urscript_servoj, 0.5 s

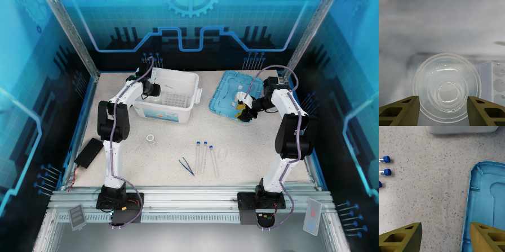R joints -5 109 84 -59 -43 -81, 383 -226 132, 15 68 -72, 98 -20 1, 40. L joints -10 130 107 -36 -1 -3, 555 205 82, 52 -7 -85, -13 -99 0, 40. Camera -165 2 959, 50 0 -87, 0 -100 0
servoj([-0.0948, 1.8948, 1.4669, -1.0319, -0.7555, -1.4105]) # right
rq_move(144) # right
servoj([-0.1825, 2.2626, 1.8677, -0.6239, -0.0186, -0.0558]) # left
rq_move(146) # left

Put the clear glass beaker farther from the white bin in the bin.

servoj([-0.2101, 2.2053, 2.0579, -0.9418, -0.0244, -0.0476]) # left
